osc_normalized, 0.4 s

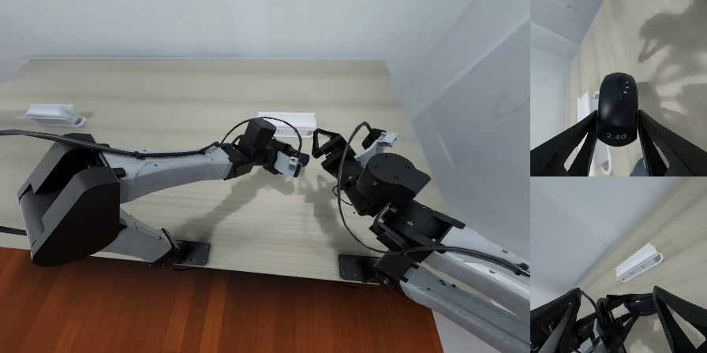R 303 -129 235, 93 28 -23, 2 -67 -74, 98. L 334 -45 106, 38 -70 -60, -70 20 -68, 53. Camera 56 4 564, 39 7 -92, 8 -100 -4

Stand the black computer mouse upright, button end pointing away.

[0.061, 0.212, 0.009, 0.466, -0.155, 0.051, -1.00, 0.144, 0.180, 0.238, -0.038, -0.583, -0.009, 0.04]
